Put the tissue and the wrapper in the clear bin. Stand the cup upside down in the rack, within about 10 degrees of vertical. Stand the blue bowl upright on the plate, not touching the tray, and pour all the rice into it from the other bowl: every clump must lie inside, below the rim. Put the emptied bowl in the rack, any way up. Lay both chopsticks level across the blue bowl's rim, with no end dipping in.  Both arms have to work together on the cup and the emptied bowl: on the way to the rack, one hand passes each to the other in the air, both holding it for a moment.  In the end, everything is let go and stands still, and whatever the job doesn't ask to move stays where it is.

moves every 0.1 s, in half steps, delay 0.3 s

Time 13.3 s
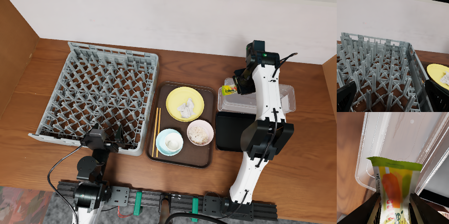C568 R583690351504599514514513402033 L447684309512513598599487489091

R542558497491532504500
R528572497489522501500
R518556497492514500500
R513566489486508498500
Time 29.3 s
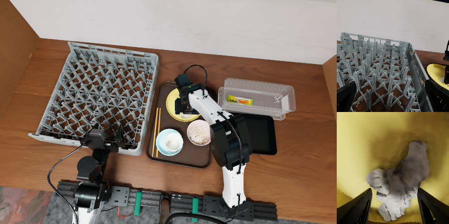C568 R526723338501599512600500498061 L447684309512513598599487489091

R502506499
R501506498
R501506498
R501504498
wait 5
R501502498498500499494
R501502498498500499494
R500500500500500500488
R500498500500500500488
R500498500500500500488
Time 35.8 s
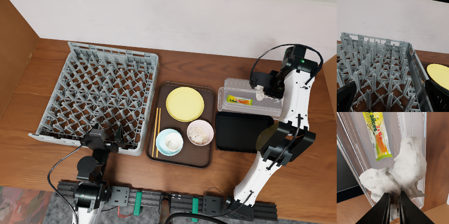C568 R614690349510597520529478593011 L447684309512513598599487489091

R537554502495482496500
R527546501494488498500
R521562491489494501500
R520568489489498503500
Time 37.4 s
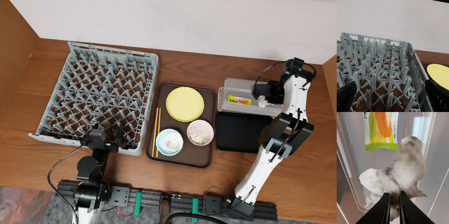C568 R622713350506599513514486598011 L447684309512513598599487489091

R521508491
R521506491
R521506491
R521506491
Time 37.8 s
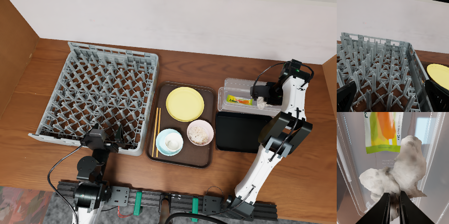C568 R621715350505599511514488598011 L447684309512513598599487489091

R521506491
R521506491
R519506493
R514506494
R514506494
R514506494
R514506494
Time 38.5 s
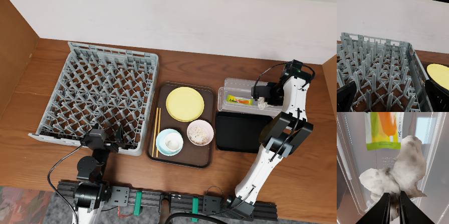C568 R622715350506599511514488598011 L447684309512513598599487489091

R514506494
R514506494
R514506494
R512506493
R514506494
R512506493
R514506494
R512506493
R512506493
R512506493
R512506493
R512506493
R512506493
R512506493498502499524
R512506493498502499524
R514506494498502499514
R514506494
R514504494
R514502495
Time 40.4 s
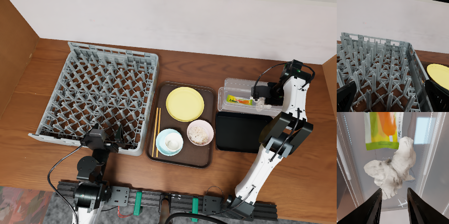C568 R622716350506599511514488598033 L447684309512513598599487489091

R513454497505502495500
R514408502510502492500
R517362507518502488500
R522330519525502484500
R502336507525504486500
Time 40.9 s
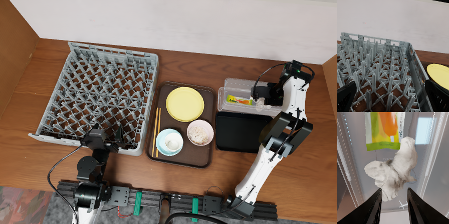C568 R622715348505599509514490599033 L447684309512513598599487489091

R484356500525506486500
R454410477514510494500
R432440462507512498500
R419456461504514499500
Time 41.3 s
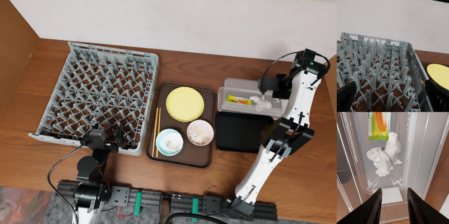C568 R623694350509598518514481597033 L447684309512513598599487489091

R443464472504512499500
R450466472505514497500
R447468467505516497500
R431468458503516497500
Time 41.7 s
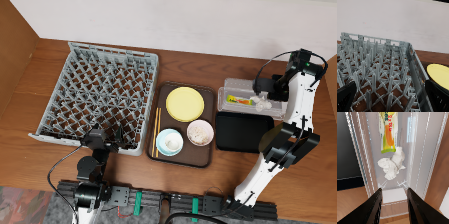C568 R610691344508598518518481597033 L447684309512513598599487489091

R447462473507514496500
R450462472507516496500
R447470467505518497500
R433472459504518499500
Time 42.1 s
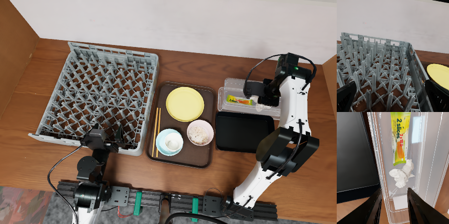C568 R600691339507598516523483596033 L447684309512513598599487489091

R451470474507514496500
R452468472507514496500
R446472469507516498500
R432476460504518499500
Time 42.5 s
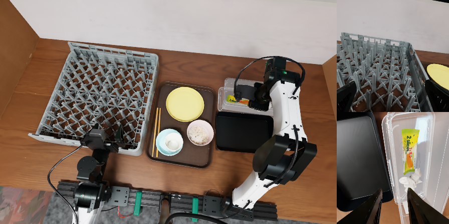C568 R590690334506599515528484595033 L447684309512513598599487489091

R451474474507516498500
R454474473507516498500
R447478467507518498500
R432478460505518497500
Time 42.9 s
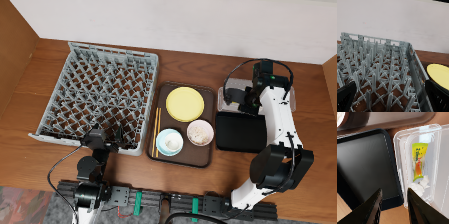C568 R579690329505599513533486593033 L447684309512513598599487489091

R452474472507516498500
R456476473507518498500
R449482465504518499500
R433482457504518499500
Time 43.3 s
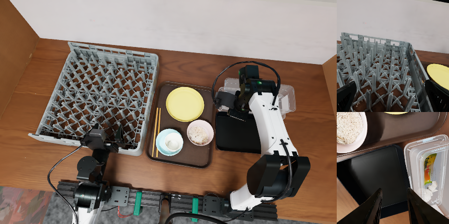C568 R569689324504599513538487592033 L447684309512513598599487489091

R453480468506516500500
R455480467506518500500
R450482463504518499500
R433484457504518501500
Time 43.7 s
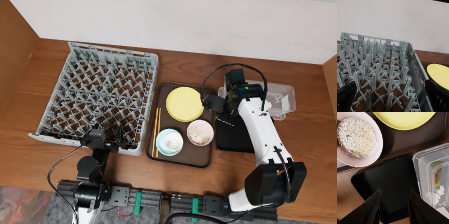C568 R558689319504599512542488590033 L447684309512513598599487489091

R455482467504516501500
R457482467504518501500
R450484463504520501500
R431486456504518501500
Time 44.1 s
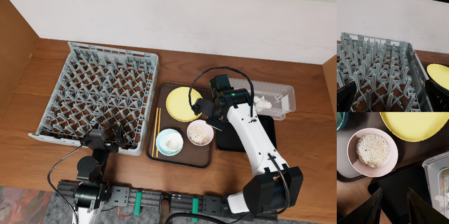C568 R548689314503599511547489588033 L447684309512513598599487489091

R455484467506516502500
R457484467506518502500
R451484466506520502500
R435484459503520503500
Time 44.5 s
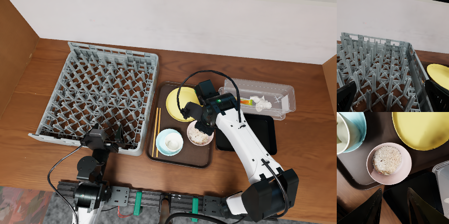C568 R538689309502600510551491585033 L447684309512513598599487489091

R457484469504518501500
R458484472506520502500
R448486469505520504500
R432486462505518504500
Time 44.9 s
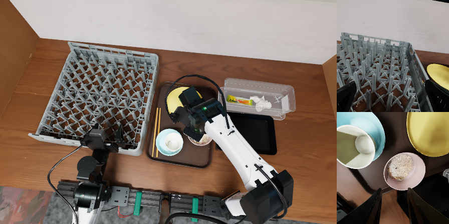C568 R528689303501600509556492582033 L447684309512513598599487489091

R453486476505516504500
R452486478505518504500
R448486479505520504500
R436486476505518505500
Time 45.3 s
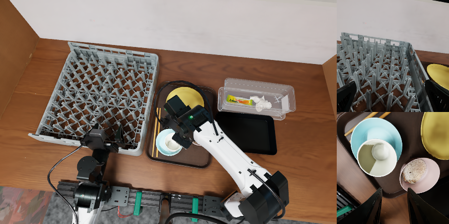C568 R518689297500600508560493580033 L447684309512513598599487489091

R445488483503518503500
R461498491503516503500
R473508499505512504500
R481512503505510504500
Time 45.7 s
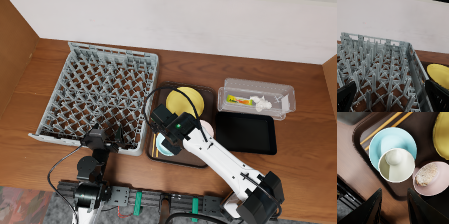C568 R509689292499600508565494576033 L447684309512513598599487489091

R486516498504506501500
R491520495
R493520496
R495518496
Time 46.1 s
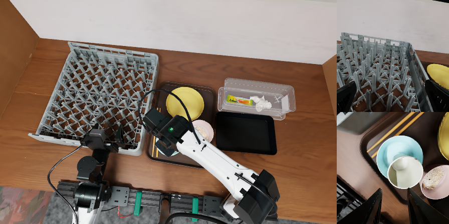C568 R505690292497600510568495573033 L447684309512513598599487489091

R495518496501504498500
R495516496
R496510499
R499506498
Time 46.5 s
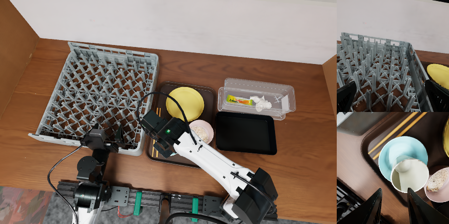C568 R504693291498600509569495572033 L447684309512513598599487489091

hold
hold
R501526498
R502546499
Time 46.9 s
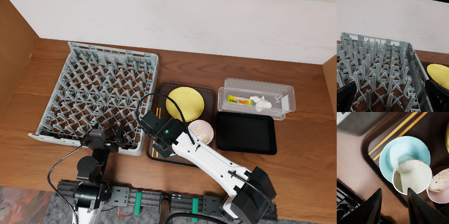C568 R503694291498600509570495572033 L447684309512513598599487489091

R507552496
R507544498
R504528499
R504522499
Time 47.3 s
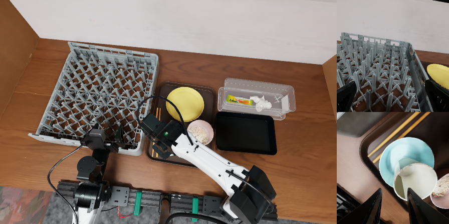C568 R503700291497600509570495572033 L447684309512513598599487489091

R504520501
R504522499
R504522501
R504520501
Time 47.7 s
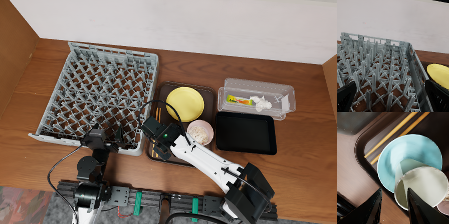C568 R503704291497600509570495572033 L447684309512513598599487489091

R502518501
R504518501
R504512501
R504508499
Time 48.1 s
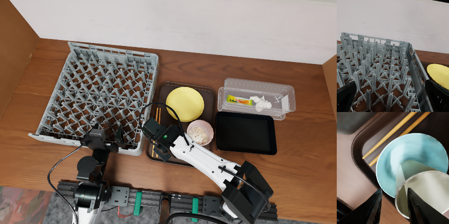C568 R503708291498600509570495572033 L447684309512513598599487489091

R502504501
hold
R502500501
R500500500500500500500
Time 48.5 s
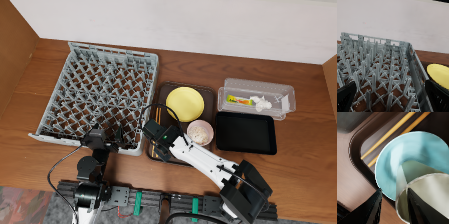C568 R504709291498600509570495572033 L447684309512513598599487489091

R500500500500500500495
R500500500500500500495
R500500500500500500490
R500500500500500500490
R500500500500500500490
R501500502500500500490
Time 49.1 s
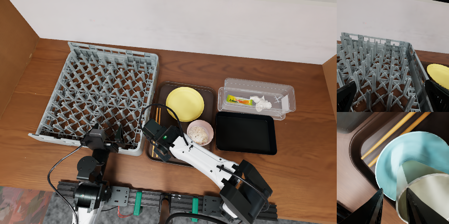C568 R504709290498600509570496572027 L447684309512513598599487489091

R501500502501500498491
R501500502501500498493
R501500502502500501494
R501498502502500501495
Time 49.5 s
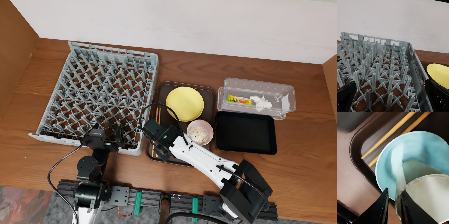C568 R503709290497600508570496572012 L447684309512513598599487489091

R500498500500500500495
R500498500500500500495
R498498499499500502495
R498498499499500502505
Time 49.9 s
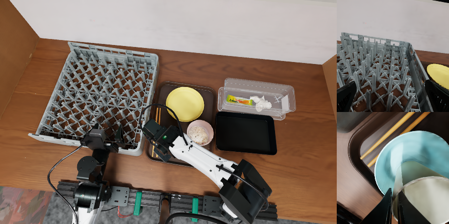C568 R504709291498600509570495572007 L447684309512513598599487489091

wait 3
R486472506
R473444515
R460420526
R463438527507500504500
R471436523509500505500 L510498503494506492500
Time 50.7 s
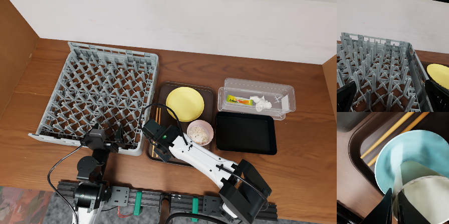C568 R504707290500600506570496572007 L447684309512513598599487489091

R479430517506500502500 L517494505488512482500
R478420519507500504500 L524488504487514478500
R482428526516496517500 L532470505488518468500
R491442525520494526500 L538462506487522463500
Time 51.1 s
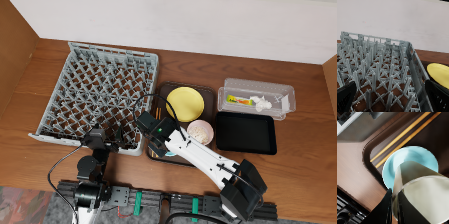C568 R500697292499600506569497572007 L448686310514517598598485489091

R504448522524492534500 L542464507483524458500
R520444518527488539500 L546466506481528455500
R528448520529488539500 L548464505482528453500
R526454518527486537500 L548464505480528453500
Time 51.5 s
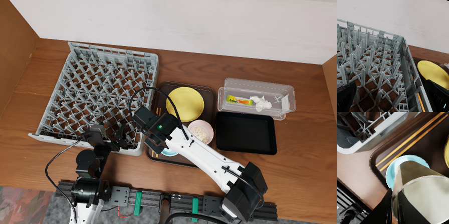C568 R495690296487598513568499573007 L451684311524524594594469484091

R523460515527484537500 L549462503479530455500
R523460513527484537500 L548462505479530455500
R522460510527484537500 L549462503481530455500
R520458510527484539500 L549462503479528455500
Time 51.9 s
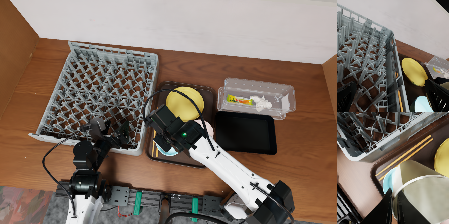C568 R498684300464590526565504576007 L457682312540528587582448479091

R518460509527482539500 L547462503479528455500
R518460509527482539500 L545462504477528454500
R517460507527482539500 L543464502477528454500
R515460504527482539500 L543464502475528454500
